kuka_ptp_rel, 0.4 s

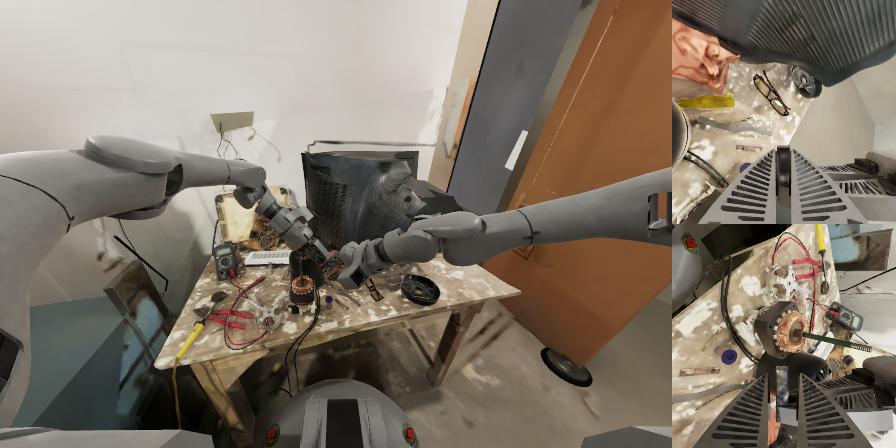R joints 33 -58 -124 -136 -12 -22 23, 367 48 166, 47 58 -66, 27 62 74, 34. L joints -31 30 119 -55 -98 61 -57, 402 44 170, -14 -69 -71, -47 -58 66, 15. Base. Camera -121 26 589, 89 -1 -45, 0 -100 1

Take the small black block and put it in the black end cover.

R: PTP_REL {A1 -0.63, A2 0.76, A3 0.12, A4 0.59, A5 -0.10, A6 -0.58, A7 -0.55}
R: GRIP(28.0)
L: GRIP(10.1)
